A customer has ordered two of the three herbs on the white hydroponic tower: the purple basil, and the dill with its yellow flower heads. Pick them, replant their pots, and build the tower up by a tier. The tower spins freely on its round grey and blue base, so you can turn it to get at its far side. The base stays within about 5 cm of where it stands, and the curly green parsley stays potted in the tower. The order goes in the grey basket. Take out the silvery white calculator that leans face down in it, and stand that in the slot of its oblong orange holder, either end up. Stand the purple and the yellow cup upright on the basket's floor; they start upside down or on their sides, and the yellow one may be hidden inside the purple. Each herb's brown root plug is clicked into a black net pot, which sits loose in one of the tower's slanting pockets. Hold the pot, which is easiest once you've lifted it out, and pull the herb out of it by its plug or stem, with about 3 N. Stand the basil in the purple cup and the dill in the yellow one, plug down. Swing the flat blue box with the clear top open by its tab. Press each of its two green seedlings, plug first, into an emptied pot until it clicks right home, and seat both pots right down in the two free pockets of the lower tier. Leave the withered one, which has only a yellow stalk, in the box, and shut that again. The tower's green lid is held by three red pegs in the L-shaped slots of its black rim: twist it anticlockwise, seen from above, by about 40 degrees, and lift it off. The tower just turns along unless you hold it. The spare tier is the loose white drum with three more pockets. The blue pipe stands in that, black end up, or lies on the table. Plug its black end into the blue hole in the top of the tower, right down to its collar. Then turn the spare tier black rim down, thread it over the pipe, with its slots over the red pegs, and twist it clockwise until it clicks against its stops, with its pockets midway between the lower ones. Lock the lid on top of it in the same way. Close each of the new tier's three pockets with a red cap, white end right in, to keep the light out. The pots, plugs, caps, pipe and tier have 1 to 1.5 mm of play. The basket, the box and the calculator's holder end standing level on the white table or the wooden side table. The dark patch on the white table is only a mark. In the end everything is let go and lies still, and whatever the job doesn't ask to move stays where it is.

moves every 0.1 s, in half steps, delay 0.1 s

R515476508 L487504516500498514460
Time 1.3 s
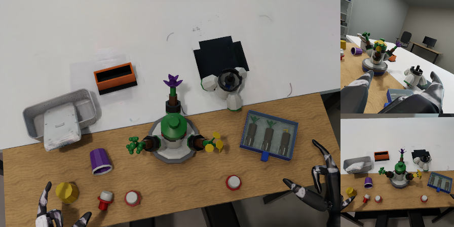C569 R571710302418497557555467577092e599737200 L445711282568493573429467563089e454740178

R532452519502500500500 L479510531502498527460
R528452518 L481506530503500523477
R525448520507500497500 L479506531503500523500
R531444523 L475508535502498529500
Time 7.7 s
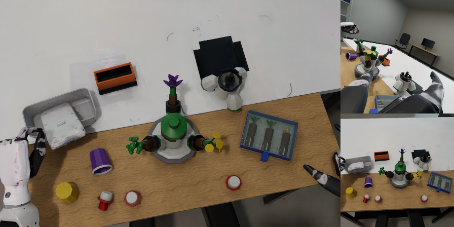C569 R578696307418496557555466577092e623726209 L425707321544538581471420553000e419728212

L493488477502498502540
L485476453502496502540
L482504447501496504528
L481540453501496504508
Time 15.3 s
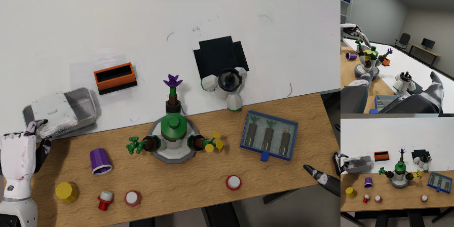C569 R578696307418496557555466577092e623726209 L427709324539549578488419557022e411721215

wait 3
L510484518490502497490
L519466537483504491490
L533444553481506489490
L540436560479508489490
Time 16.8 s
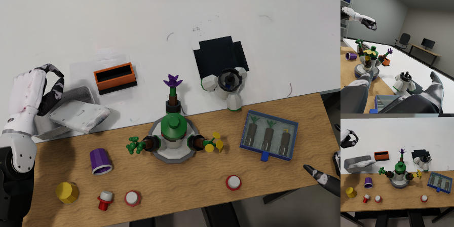C569 R578696307418496557555466577092e623726209 L440692349557567547480455587001e416705251

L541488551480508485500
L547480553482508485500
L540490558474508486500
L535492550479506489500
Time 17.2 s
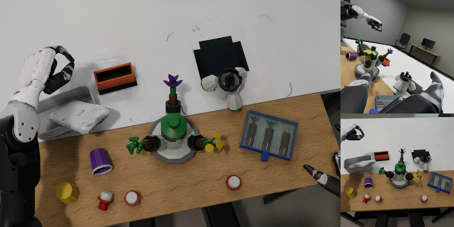C569 R578696307418496557555466577092e623726209 L446690359566567535480471593001e425699263

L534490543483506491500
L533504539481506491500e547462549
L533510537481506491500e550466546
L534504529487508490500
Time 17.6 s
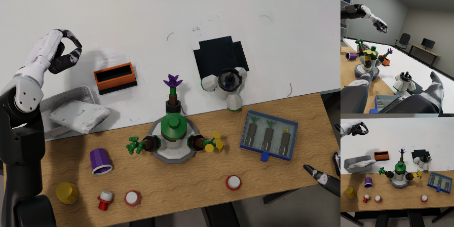C569 R578696307418496557555466577092e623726209 L450690366570566526481482597001e431692271

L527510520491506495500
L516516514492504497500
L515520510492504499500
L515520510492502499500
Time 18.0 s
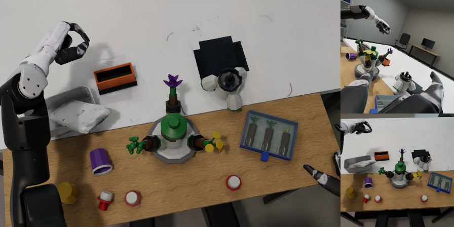C569 R578696307418496557555466577092e623726209 L452692369572565522482487597001e435689275

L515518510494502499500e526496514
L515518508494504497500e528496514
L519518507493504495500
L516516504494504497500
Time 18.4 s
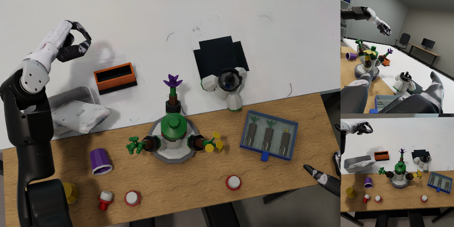C569 R578696307418496557555466577092e623726209 L452694370573565521482489598001e437687277

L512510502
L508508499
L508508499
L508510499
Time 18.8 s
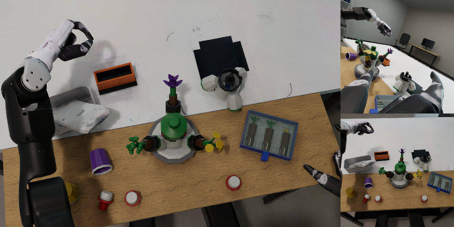C569 R578696307418496557555466577092e623726209 L453694371573565520483490598001e438687277

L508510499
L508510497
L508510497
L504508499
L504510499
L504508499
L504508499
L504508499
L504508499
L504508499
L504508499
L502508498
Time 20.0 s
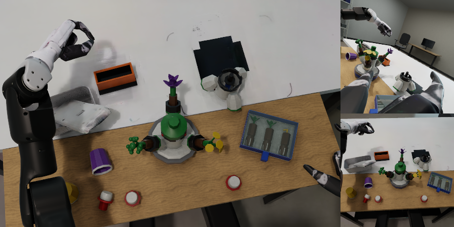C569 R578696307418496557555466577092e623726209 L454694371574565519483490598001e438687277

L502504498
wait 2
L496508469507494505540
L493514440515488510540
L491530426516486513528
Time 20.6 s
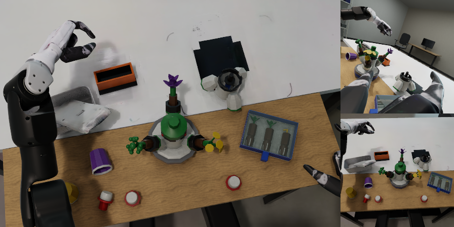C569 R578696307418496557555466577092e623726209 L453692365569567528480481596034e439697273

L485544421514486512509e533620442
L494538420517486507505
L499530423518488505500
L496534421517488509500
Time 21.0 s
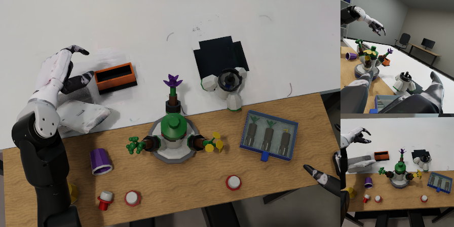C569 R578696307418496557555466577092e623726209 L451697351560568542473467591038e443715262

L492532420517486511500
L491534426515486510500e550574435
L490534428517484509500e561572432
L495534424519486507500
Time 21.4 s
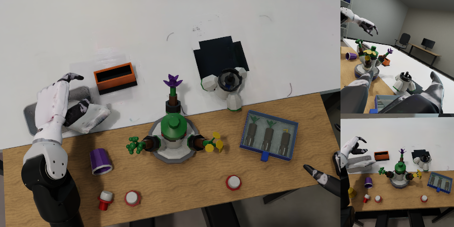C569 R578696307418496557555466577092e623726209 L449700338550566557468453582038e450728250

L496534433517488509500
L486540433517484511500e562554422
L484544431520482513500e577552414
L492540446515486506500
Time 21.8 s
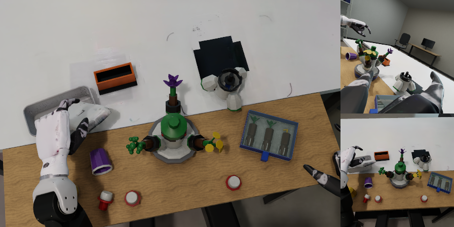C569 R578696307418496557555466577092e623726209 L447704327539561570466439572038e458737238

L488554456513486508500
L480558459520482513500
L479572477517482511500
L482578497507488505500
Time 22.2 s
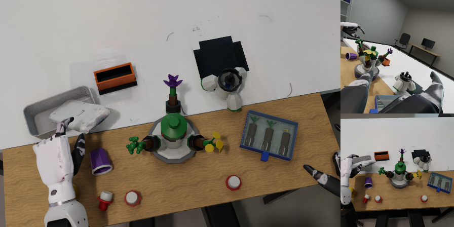C569 R578696307418496557555466577092e623726209 L443712321525552582463427558038e466742226

L487562508505492505500
L494540515503496505500
L499530518502498502500
L499522518e484500500
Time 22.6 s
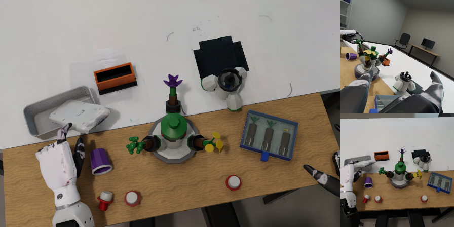C569 R578696307418496557555466577092e623726209 L441721324520550584463424554038e468744221

L500514516e482500499
L498512514502498502500
L494508511
L498510512
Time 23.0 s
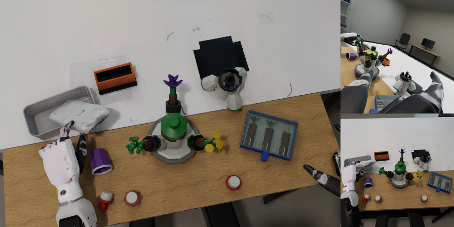C569 R578696307418496557555466577092e623726209 L441723326520549585463424553038e467743222

L498508514
L501504510
L501500506
L500496502e488500498
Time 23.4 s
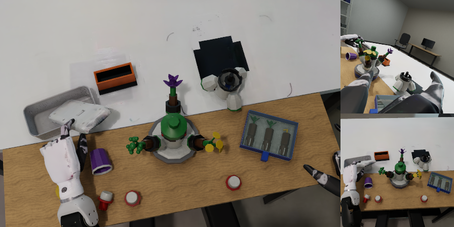C569 R578696307418496557555466577092e623726209 L441725328520549585463424553038e467743223

Le488500496
hold
L496498499
hold
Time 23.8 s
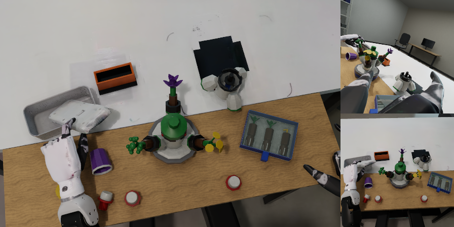C569 R578696307418496557555466577092e623726209 L441724328520549585463423553038e466743223

hold
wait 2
L502506516502498502500
L506514531
L509518536
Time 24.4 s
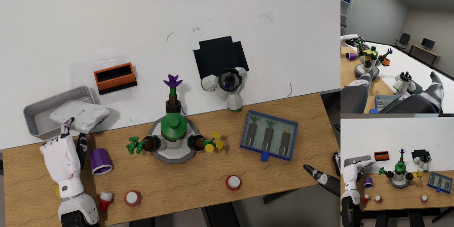C569 R578696307418496557555466577092e623726209 L441726331518549586463423552038e466743224

L510512530
L508504517
L509500509
L508498503502502502460
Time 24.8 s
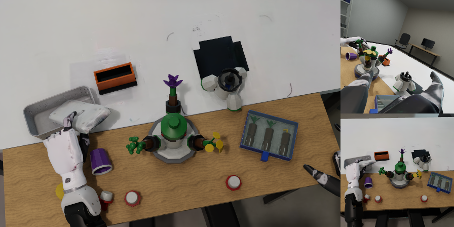C569 R578696307418496557555466577092e623726209 L441727333518549586463423552029e465742227

L506500503500502500460
L506500503500502500483
L504498501500502500483
L504498501500500500483
L504482503
L501466504
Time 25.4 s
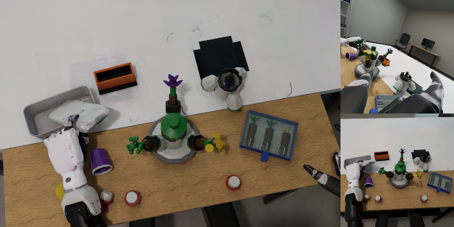C569 R578696307418496557555466577092e623726209 L441727334518549585463423552021e465742227

L497444506e486494516
L495426507e481492521
L495414507506502503490
L495410507506502503490
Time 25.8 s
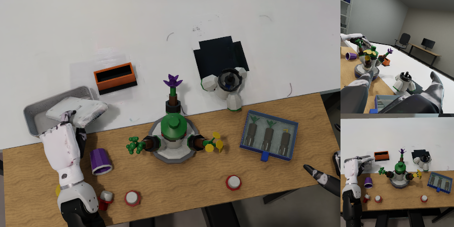C569 R578696307418496557555466577092e623726209 L440717335519551584463425554021e463741230

L497436506506502503490
L497462504506500503490
L500488502
L500492500
